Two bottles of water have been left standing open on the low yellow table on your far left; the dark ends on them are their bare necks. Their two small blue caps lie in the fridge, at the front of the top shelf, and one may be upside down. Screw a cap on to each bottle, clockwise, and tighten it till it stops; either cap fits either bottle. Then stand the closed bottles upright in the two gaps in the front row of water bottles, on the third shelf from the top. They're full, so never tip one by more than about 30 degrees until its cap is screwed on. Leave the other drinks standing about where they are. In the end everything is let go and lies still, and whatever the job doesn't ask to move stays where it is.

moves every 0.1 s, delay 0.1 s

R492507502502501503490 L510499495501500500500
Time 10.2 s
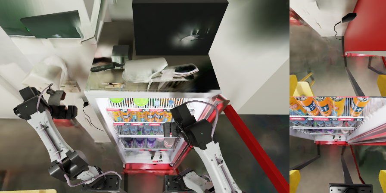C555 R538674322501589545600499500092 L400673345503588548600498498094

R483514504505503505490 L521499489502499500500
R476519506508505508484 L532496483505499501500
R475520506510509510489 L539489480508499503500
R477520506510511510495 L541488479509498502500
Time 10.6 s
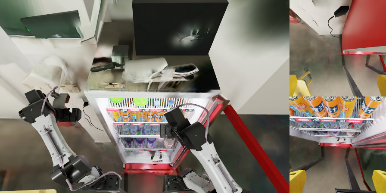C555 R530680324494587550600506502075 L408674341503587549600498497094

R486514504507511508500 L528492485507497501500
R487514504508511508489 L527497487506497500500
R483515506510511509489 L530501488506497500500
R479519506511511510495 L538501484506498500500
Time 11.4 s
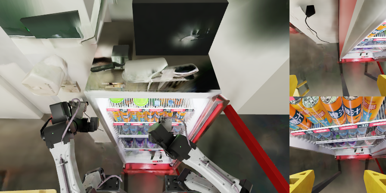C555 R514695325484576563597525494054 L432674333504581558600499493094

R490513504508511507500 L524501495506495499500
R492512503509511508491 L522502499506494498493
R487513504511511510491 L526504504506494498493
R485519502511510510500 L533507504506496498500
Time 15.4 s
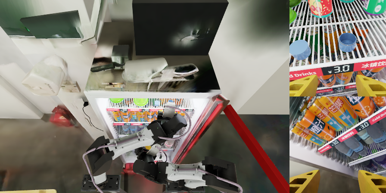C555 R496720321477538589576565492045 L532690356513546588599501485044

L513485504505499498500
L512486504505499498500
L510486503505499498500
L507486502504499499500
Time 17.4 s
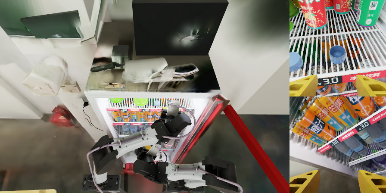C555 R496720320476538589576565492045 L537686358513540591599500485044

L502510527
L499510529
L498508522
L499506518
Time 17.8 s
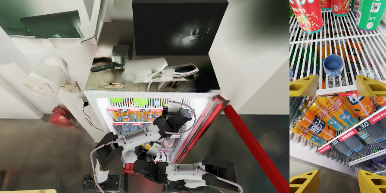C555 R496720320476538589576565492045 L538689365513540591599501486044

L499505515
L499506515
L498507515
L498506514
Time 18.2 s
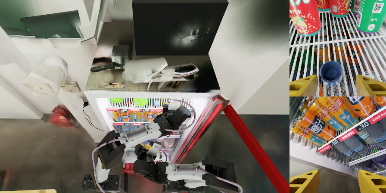C555 R496720320476538589576565492045 L539690368513540590599501485044

L497506514
L497505514
L496505512
L496505510
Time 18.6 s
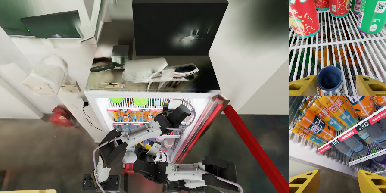C555 R496720320476538589576565492045 L540691370513541590599501485044

L496503508
L496503507
L496503507
L496503507
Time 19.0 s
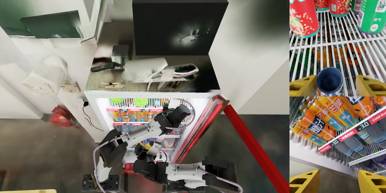C555 R496720320476538589576565492045 L539691371514541590599501485044

L497502506
L498501503
hold
hold
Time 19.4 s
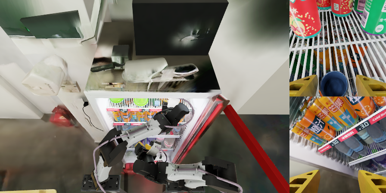C555 R496720320476538589576565492045 L539692372513542590599501485044

hold
hold
L499500500500500500460
L499500500500500500460
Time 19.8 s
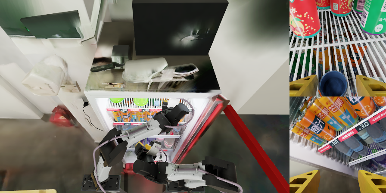C555 R496720320476538589576565492045 L539692372514542590599501485028

L499500500500500500473
L499500500500500500473
L500500500500500500473
L499493498
L499487497
R499497500501500501500 L498484488
R498494501502499502500 L497483478
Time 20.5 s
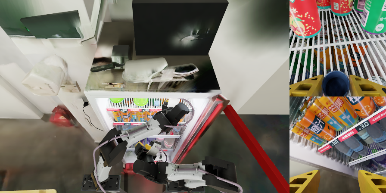C555 R495720321476538589575566492045 L538692372513543589599502485028

R497488502504498504500 L494484465
R497485503505497504500 L492484453502500497490
R499488502504497503500 L493487460502500497490
R499487501504497502500 L485495465497496492490
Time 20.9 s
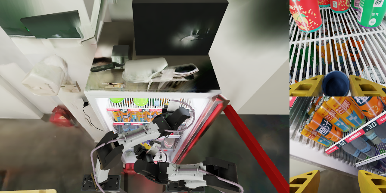C555 R493716321471533590570571496045 L538689362515542589598501483028

R498485502505496503500 L475503468491492488490
R497481503506496505500 L471504468488490483490
R498481503507496504500 L474498468488490478490
R499483503506496503500 L475495471487490476490
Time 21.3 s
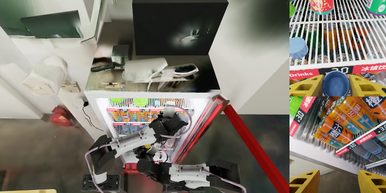C555 R492711321466525591564577503045 L530691355512551586599491492028

R498482503506495503500 L475496472485490476490
R498482503507495504500 L476496475484490476490
R497482502507495504500 L476496478484490477490
R498484501507495502500 L475495480484490478490
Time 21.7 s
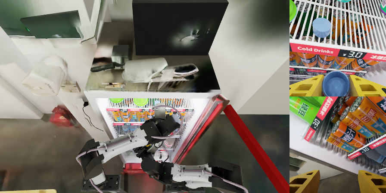C555 R490704322460514591556582511045 L522688347516561577595468506028

R498482501507495503500 L472495483483489478490
R498481501507495503500 L471494484483489479490
R498481500507494503500 L472494484483489479490
R497482500507494504500 L473494484483490480490
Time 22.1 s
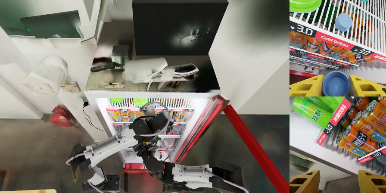C555 R490698323457505590549585519045 L513685344521569569585452522028

R497481500507494504500 L473494484482490481490
R497482499507494503500 L474493483482490481490
R497482499508494504500 L475491484482490480490
R497481499508494505500 L477487484483490480490
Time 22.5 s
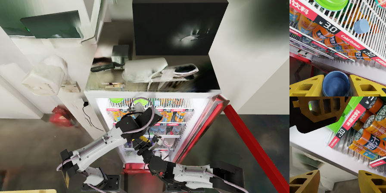C555 R490691323453494588540588527045 L503682341526576559572444541028

R497483499508494503500 L477484484483490480490
R496485498508494502500 L479480484483491479490
R496484498508494503500 L479476484484491478490
R496485497508494502500 L480475482484491478490
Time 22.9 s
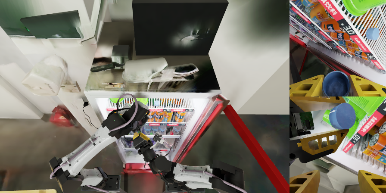C555 R489685323451485586532589534045 L495679339531580551558441557028

R496485497508494502500 L481475481484491478490
R496484497508494503500 L482476481484491478490
R495484497508494503500 L483476481484492478490
R495484497508494503500 L487478481486493481490
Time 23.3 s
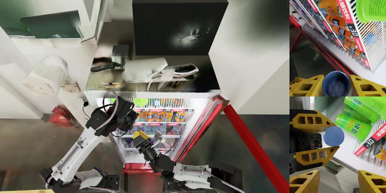C555 R489679323449474582523588542045 L485672335542581542536443574028

R495483497509494503500 L491480482488495483490
R496484497508495503500 L497486485492498488490
R495487497507495502500 L500491488495499492490
R495488497506496501500 L502493490497500495490
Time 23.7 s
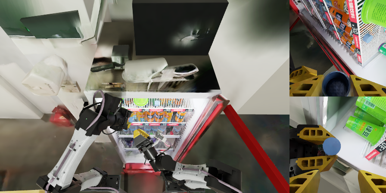C555 R489675322448467579517586547045 L484669334548579538528445579028

R496489498506496501500 L501494492498500496490
R496487498506497502500 L500495493499500497490
R496486498506497502500 L499496493
R496488498505497501500 L499496494
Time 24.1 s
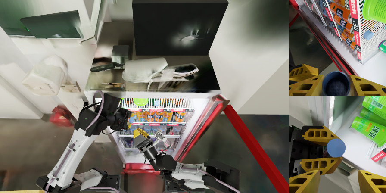C555 R489673322447463576514585551045 L484668332550578537527446580028

R497488499505497501500 L499497496
R497489499504498501500
R497490499503498501500
R497491499503499500500
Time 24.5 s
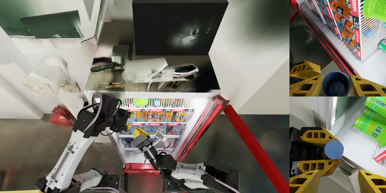C555 R488673322446462575513585552045 L484667331551578537526445580028

R497490499503499501500
R498491499503499501500
R498491500
R499493500
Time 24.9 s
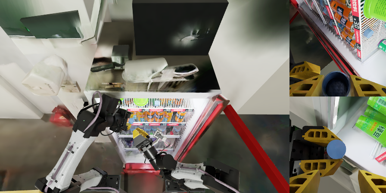C555 R488671322446460574512584554045 L484667331551578537526446580028

R500496500
hold
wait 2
R500496505
R499493511
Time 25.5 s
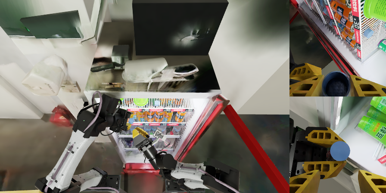C555 R488670323446459574512583555045 L484667331551578537526445580028

R497492514
R495493512
R493496510
R493498508498497500500
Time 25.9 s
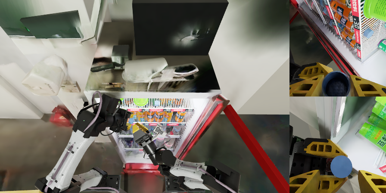C555 R488666327448458574513582556045 L484667331551578537526445580028

R493500507498498500500
R493500507498498500500
R493501507497498500500
R494501506497498500500
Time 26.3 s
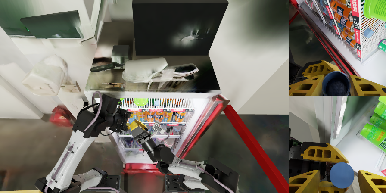C555 R486665329447459574513582556045 L484667331551578537526445580028

R495501505498498501500
R496502503
R497503502
R498501500
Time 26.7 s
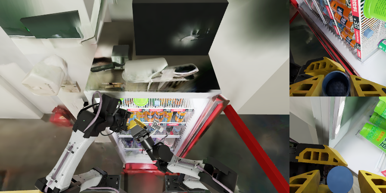C555 R485665330446459574513582555045 L484667331551578537526445580028

R498501501
R499502501
R499502500
R499502500
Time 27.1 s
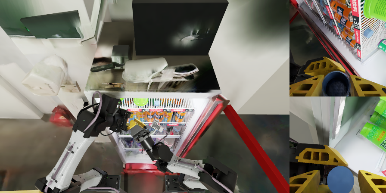C555 R485665330446459574512583555045 L484667331551578537526445580028

hold
hold
hold
hold
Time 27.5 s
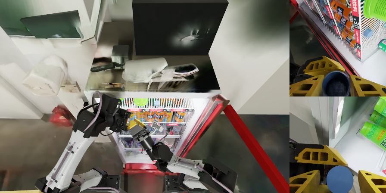C555 R485665330446459574511583554045 L484667331551578537526445580028

R500501500499500499460
R500501500500500499460
R500499499500500500472
R500500499500500500472
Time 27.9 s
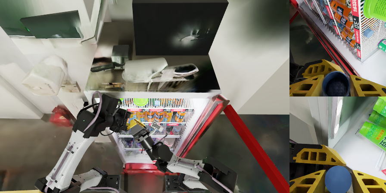C555 R485666331446460574512583554029 L484667331551578537526445580028

R500500499500500500472
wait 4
L501500500500500500518
L500500501500500500518
L500500500500500500515
L501500500
hold
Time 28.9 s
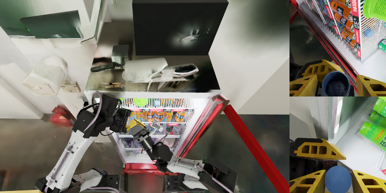C555 R485666331446460574512583554029 L484667331551578537526446580045

hold
L496493497
L491486493
L481484491500499501500
L475487491499499502500
L471503494498499503500
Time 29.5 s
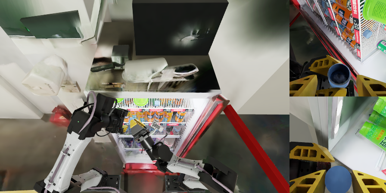C555 R485666331446460574512583554029 L478663328548580537525448582045

L471515497498499504500
L471527498497499506500
L481527497495501505500
R500501500501499498490 L481529497495500505500
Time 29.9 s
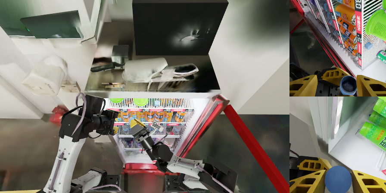C555 R485666331446460574512583554029 L468667328542582539523449583045

R499501500501498496490 L477532497495499505500
R497501498502497494490 L471536496494498506500
R498500498503497495490 L480526497496500505500
R497501497504495493490 L480527497496501505500
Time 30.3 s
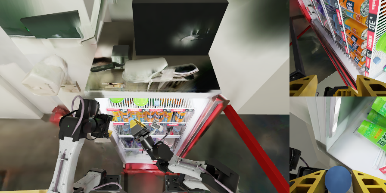C555 R485666331444462573515583554029 L459676327535586536523454586045

R495503497505494489490 L476530497495500505500
R495503495506492487490 L471535496494498506500
R495501494506493490490 L481527497496500504500
R494500493506493490490 L480527497497500505500
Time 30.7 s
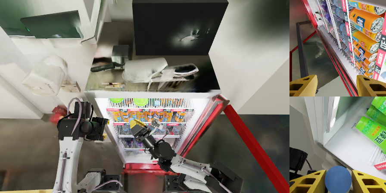C555 R485667331437466570520580556029 L451683326530589533521459589045

R493503494506492488490 L475530497497499506500
R495503494507492486490 L469535495495498507500
R496498494507493491490 L477528496496500505500
R495496493507492491490 L477528495496500506500
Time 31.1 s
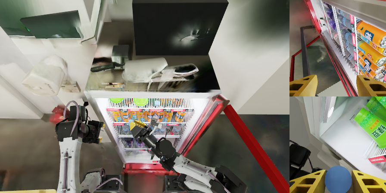C555 R484670330430473566526576559029 L443691326525591532520463591045

R495498493507492489490 L473530495496499506500
R495497493508491488490 L468535493494498507500
R495490493508493492490 L477528494495499506500
R495491493508492492490 L477528492495500506500
